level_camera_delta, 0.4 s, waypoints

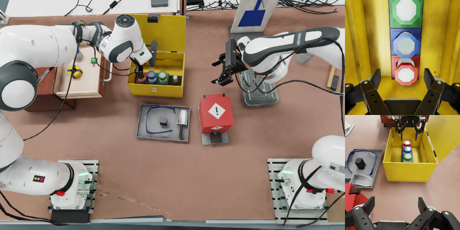R 149 867 496, -70 71 7, 9 0 100, 88. L -197 937 569, 2 100 2, -8 2 -100, 74. Camera 1038, -4 95 32, 100 5 0

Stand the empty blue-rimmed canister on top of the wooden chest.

R500500500500500500499 L542515496497500501501
